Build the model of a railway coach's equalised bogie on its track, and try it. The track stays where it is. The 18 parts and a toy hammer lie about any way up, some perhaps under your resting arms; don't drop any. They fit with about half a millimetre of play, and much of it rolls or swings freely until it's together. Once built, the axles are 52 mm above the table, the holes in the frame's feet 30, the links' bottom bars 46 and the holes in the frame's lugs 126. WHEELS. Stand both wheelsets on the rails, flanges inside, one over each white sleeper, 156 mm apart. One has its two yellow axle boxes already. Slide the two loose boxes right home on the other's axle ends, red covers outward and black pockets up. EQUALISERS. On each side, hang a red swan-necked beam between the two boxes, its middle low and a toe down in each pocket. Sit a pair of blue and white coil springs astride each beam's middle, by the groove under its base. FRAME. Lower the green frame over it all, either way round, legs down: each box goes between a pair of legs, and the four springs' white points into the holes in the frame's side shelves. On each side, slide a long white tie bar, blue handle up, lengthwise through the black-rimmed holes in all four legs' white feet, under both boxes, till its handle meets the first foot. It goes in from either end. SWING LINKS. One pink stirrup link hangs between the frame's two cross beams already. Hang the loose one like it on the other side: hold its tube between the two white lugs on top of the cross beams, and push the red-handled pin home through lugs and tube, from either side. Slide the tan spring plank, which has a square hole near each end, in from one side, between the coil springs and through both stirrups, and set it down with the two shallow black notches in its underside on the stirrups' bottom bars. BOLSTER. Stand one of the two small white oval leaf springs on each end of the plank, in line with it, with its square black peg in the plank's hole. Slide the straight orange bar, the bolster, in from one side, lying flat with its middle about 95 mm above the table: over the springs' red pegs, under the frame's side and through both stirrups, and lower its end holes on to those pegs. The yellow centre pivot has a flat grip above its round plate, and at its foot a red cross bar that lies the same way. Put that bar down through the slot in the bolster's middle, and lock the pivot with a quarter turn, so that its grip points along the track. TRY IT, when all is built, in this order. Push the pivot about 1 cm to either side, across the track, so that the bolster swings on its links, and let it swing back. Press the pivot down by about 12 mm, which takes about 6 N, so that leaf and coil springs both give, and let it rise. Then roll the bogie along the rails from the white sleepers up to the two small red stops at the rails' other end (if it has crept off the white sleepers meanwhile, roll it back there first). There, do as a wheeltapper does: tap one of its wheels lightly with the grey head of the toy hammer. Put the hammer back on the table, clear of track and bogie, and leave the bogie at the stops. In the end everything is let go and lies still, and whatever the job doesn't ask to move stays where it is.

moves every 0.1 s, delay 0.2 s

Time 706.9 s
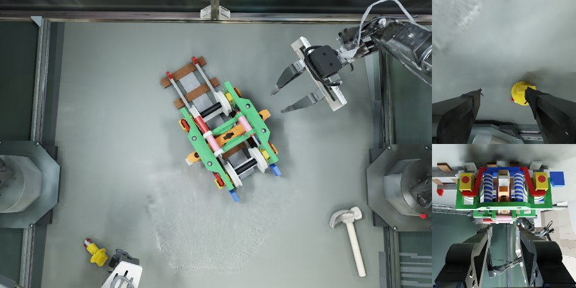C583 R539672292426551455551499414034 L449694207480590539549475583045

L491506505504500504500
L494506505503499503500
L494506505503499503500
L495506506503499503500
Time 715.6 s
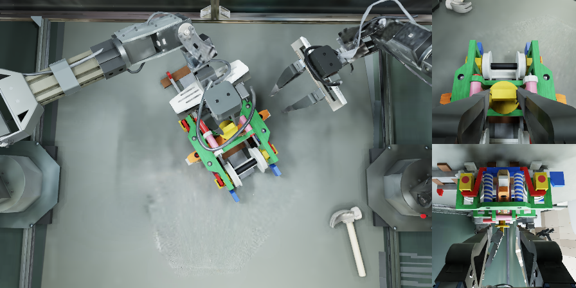C583 R539672292426551455551499414035 L513671279537572441585499553025

L503493496
L504493496
L504493496
L503494497
L502495497
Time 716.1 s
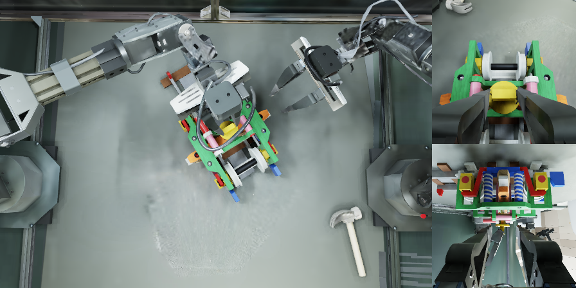C583 R539672292426551455551499414035 L514671279538571441585499553025

L501496498
L501496499
L501497499
L501496500
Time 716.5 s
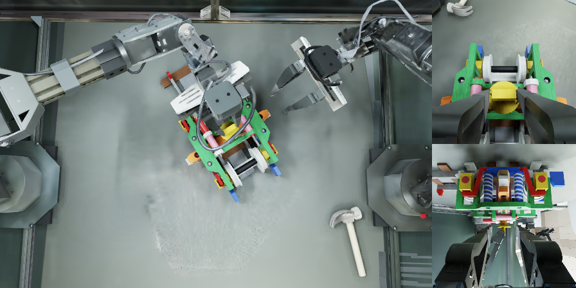C583 R539672292426551455551499414035 L514670279538570440585499553025

L501497500
hold
hold
hold
hold
hold
L500500500
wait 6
L500502499
L501504498501500501490
L500504497
L500502497
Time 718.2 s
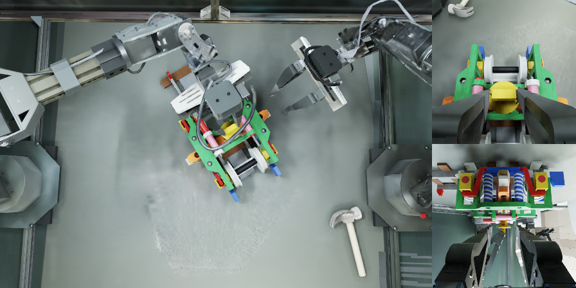C583 R539672292426551455551499414035 L514670279539571441585498553025

L499503497
L499503499
L499502498
L499502498
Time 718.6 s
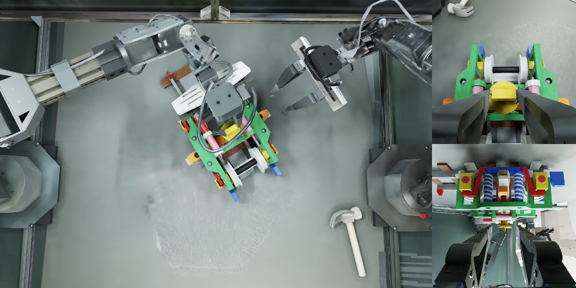C583 R539672292426551455551499414035 L515671278539571441585497553025

L499505499
L499507499
L499509499
L499510498
L499511498
L499511499
L500512498
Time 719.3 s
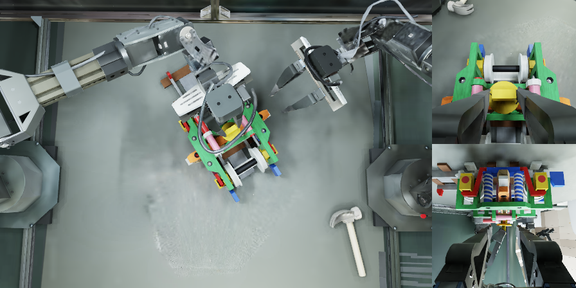C583 R539672292426551455551499414035 L514672278539571442585498553025

L499513498
L499514499
L500514498
L500513499
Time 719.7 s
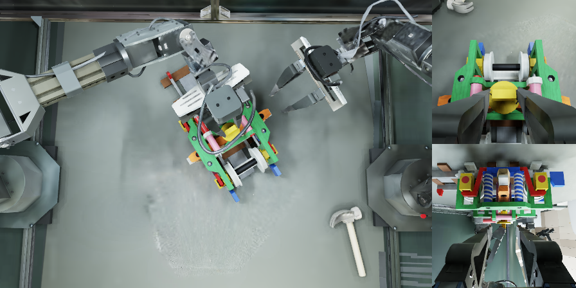C583 R539672292426551455551499414035 L514674279539571442585497553025

L500510498
L499509498
L499508497
L499508498
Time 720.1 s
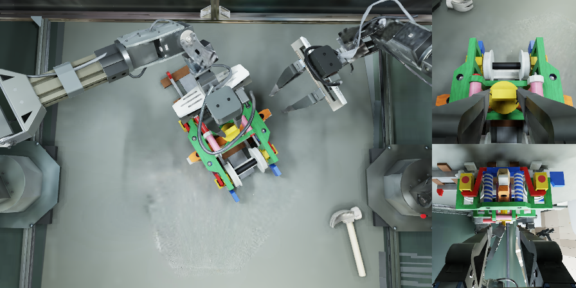C583 R539672292426551455551499414035 L514675279539571442585497553025

L500507498
L500507498
L500503499
hold
hold
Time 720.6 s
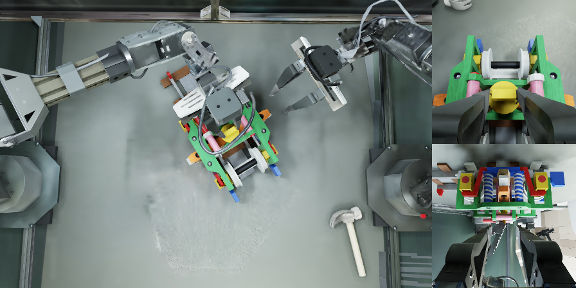C583 R539672292426551455551499414035 L514676278538571441585498553025

hold
R500501499500500500495 L500501499500500500521
R500500500500500500495 L500500499500500500521
L500501499500500500517
L499500501
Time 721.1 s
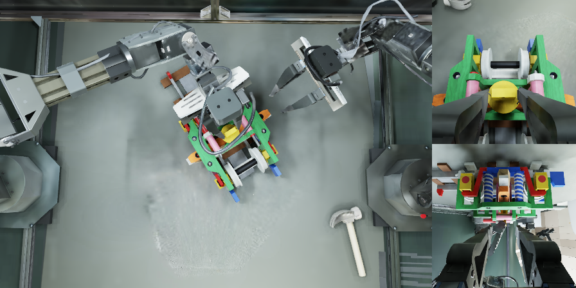C583 R539672292426551455551499414030 L514677278538571441585498553044

L499500502
L500499502
L499500502
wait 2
R496499496502499498500 L500488506501500498500
R493499493503499495500 L499475510502499497500
R489497490506499491500 L492469514502497497500
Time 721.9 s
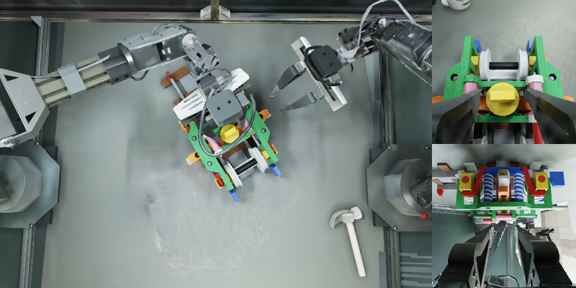C583 R539672292426551456551499414030 L514677277538571441585499552045

R485493490509499489500 L486465515502496497500
R483492491511498487500 L476465516502492497500
R483490492512498487500 L469470514503490498500
R486492495510498491500 L474477512503491498500
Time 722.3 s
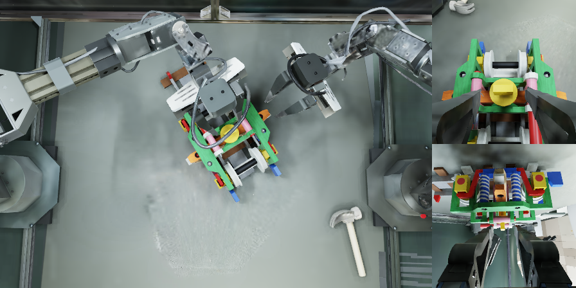C583 R534672288436566460551496414030 L509667282542571444583496556045

R487494495509499491500 L472481511503489498500
R487496496509499490500 L467485510503487497500
R486496496509499490500 L466485511504487497500
R485495494509498490500 L464485512504486497500
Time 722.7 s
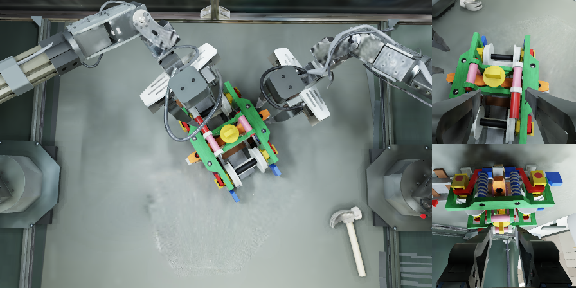C583 R531671286445576464551496414030 L500662285549572451576492564045

R485496495509499489500 L462487511504485497500
R486496495509499489500 L464487511504486497500
R485495495510498488500 L465489511503486497500
R485494495510498489500 L467491510503487498500
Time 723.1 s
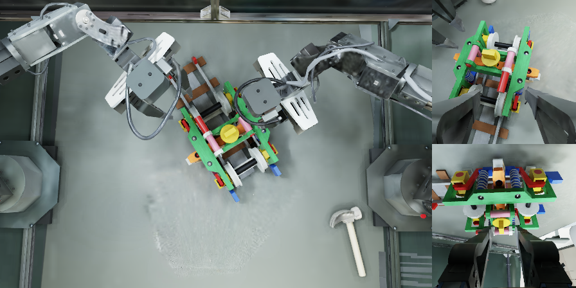C583 R526669283457585471551497414030 L487657288560571463564485575045

R486495496509498490500 L471492510502488498500
R490496499506499495500 L483496506501493500500
R490496499506499495500 L486499505500493500500
R489496499506500494500 L486500504500494500500
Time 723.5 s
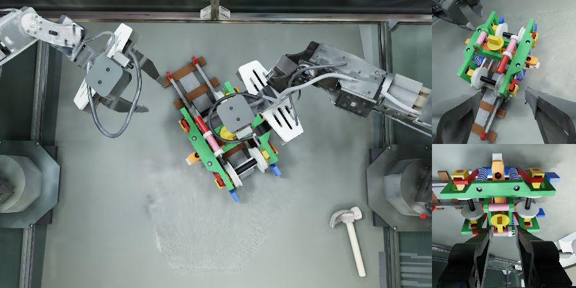C583 R523668280469593478551497414030 L477653291566570473554481582045

R487495498507499494500 L485500506500493500500
R490496498505499497500 L490501505500495501500
R491499499505499498500 L492501504500495501500
R491501501504500498500 L493500504500496500500
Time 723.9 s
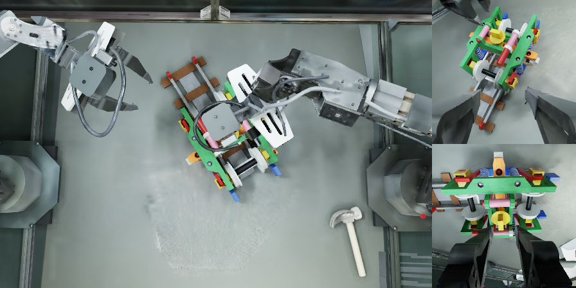C583 R520668279476595483551498414030 L473653292567570477550479584045

R491501500504500498500 L492500505500496500500
R492501499503500500500 L495501505499497501500
R493502501 L498502503
R493503501 L499502502
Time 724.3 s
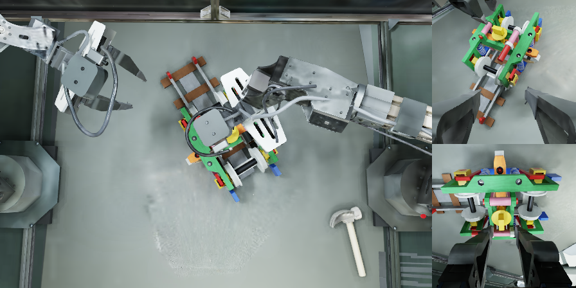C583 R519669279479597486551498414030 L471652292568570480547479585045

R494504502 L499502503
R496503501 L499503502
R497502500 L499502503
R497500500 L500502502
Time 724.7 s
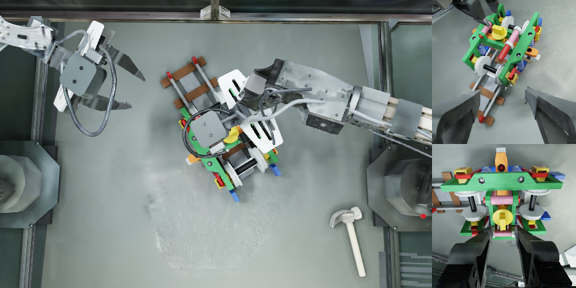C583 R518670279478597486551499414030 L471652292568570480547479586045

R498502500 L500501502
R498501501
R498501501
hold
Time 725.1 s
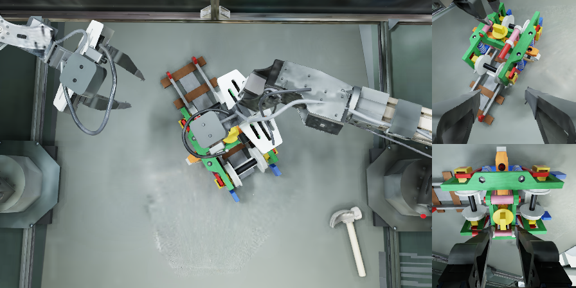C583 R517670279478597486551500414030 L470653292568571480547480586045

hold
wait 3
R499504499
R498507499500499500500
R498510498
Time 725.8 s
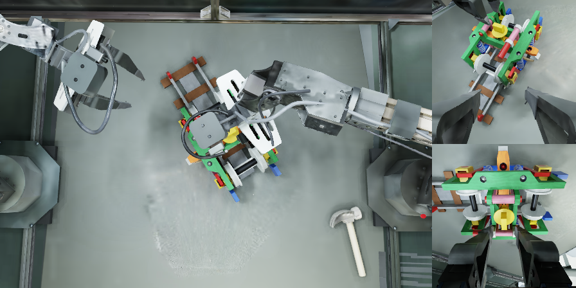C583 R517671279477597487551500414030 L470653293568571480547480586045

R498512498
R498509497
R499507498
R499506498
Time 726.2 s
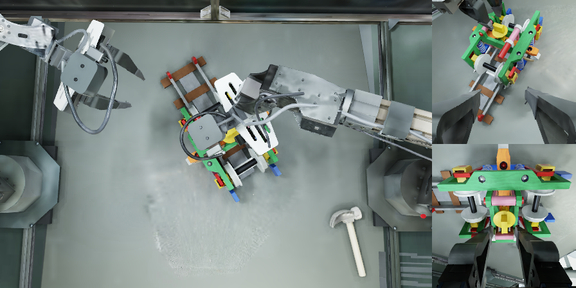C583 R516674279478597487551500414030 L471653293568571480547480586045

R499507498
R499506498
R498505498
R499506498
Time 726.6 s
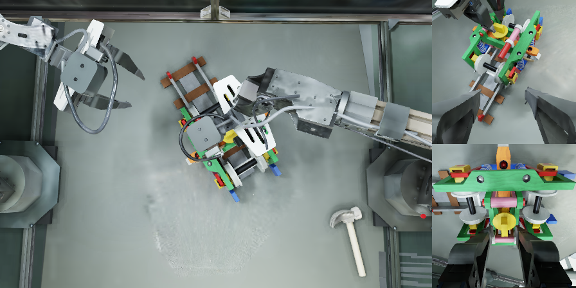C583 R516676278478597487551500414030 L471653293568571480546480586045

R499506498
R500504499
hold
hold
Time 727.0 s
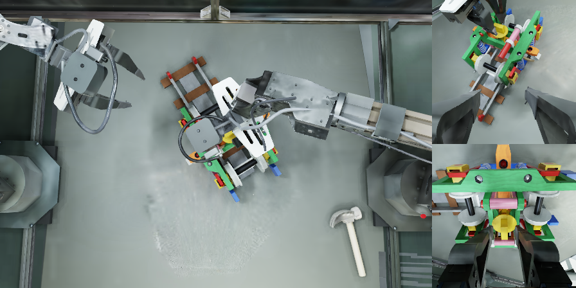C583 R515678278478597487551500414030 L471653293568571480546480586045

hold
hold
R500500499500499500469
R499500499500499500469
R500500500500500500483
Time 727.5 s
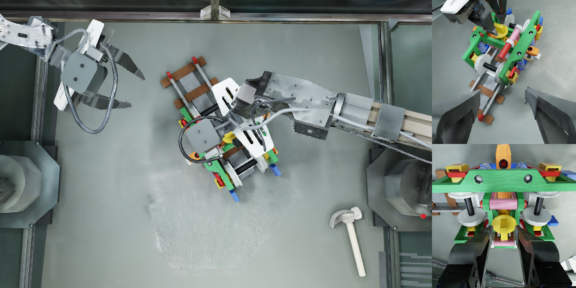C583 R515678278478597487551500414017 L471653293568571480546480586045

R500500500500500500490
R500500500500500500491
R500500500500500500491
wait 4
R500500500500502500491
R500500500500505500491
R500501500500510500491
R500500501501514500491
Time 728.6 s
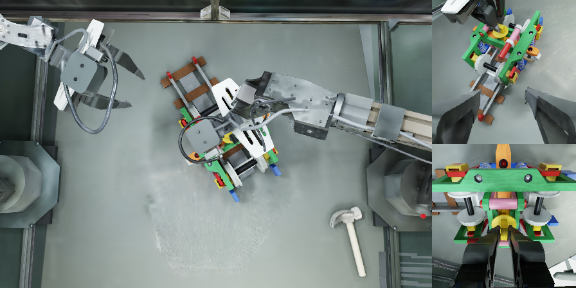C583 R515678278477597487548500412009 L471653293568571480546480586045

R500499501501517500491
R501497501501519501491
R501498501501521500491
R501497502501521501491
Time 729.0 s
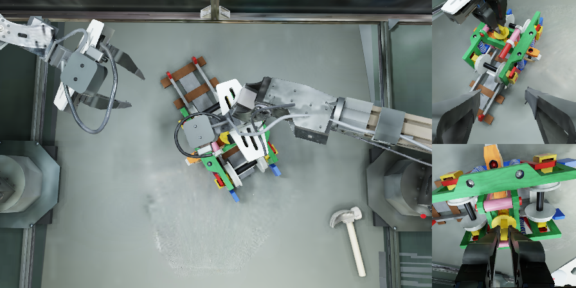C583 R515679278476597492528499404009 L471653293568571480546480586045

R501497502501520501491
R502497501501520500491
R501497501501521500491
R501498501501521500491
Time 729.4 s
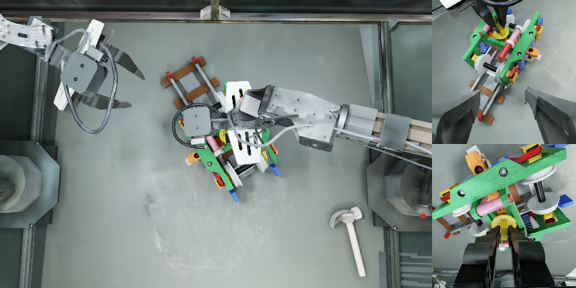C583 R515679278474597498505499400009 L471653293568571480546480586045

R501497502501520501491
R502497502501520501491
R502498501501520500491
R501497502502520500491
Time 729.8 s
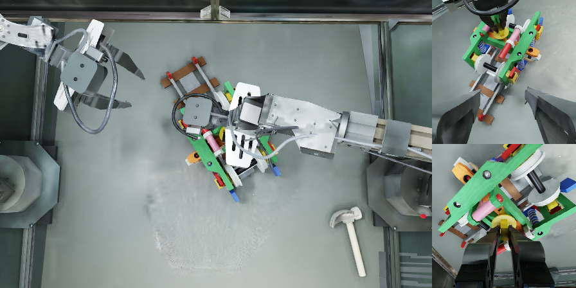C583 R515679278475597506474499403009 L471653293568571480546480586045

R501498501501520500491
R501498501501521500491
R501497501501521500491
R500498501501520500491
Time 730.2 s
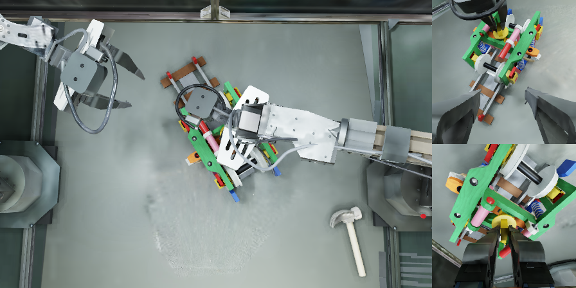C583 R515679278477597511453499412009 L471653293568571480546480586045

R499498502502520500491
R497498502502520501491
R498498502502519500491
R498498502501518500491
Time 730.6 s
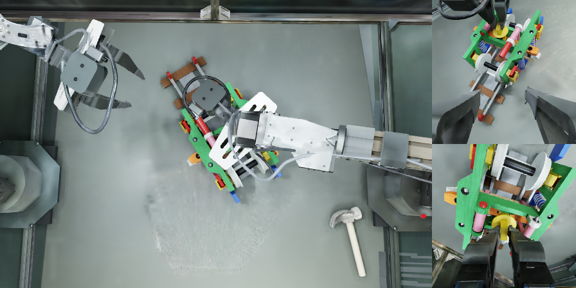C583 R516679278481597517429499430009 L471653293568571480546480586045

R498498502501515500491
R499498503501513500491
R498498503501510500491
R498499502502507500491
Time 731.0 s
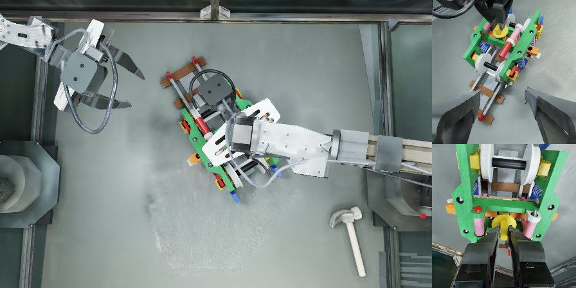C583 R516679278485597520417499444009 L471653293568571480546480586045

R498498502502503501491
R498498502
R498498502
R498498502
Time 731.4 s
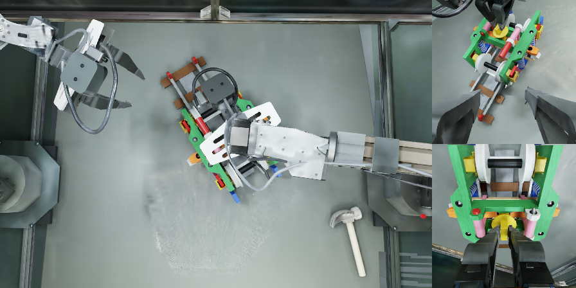C583 R516679278486597521415499448009 L471653293568571480546480586045

R499498502
R498498502
R499498502
R499499502
R499499502
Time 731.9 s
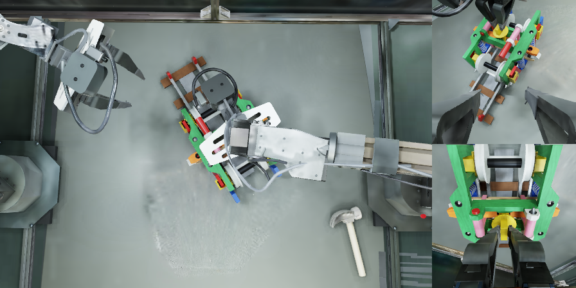C583 R516679278486596522415499448009 L471653293568571480546480586045

R499499502
hold
hold
hold
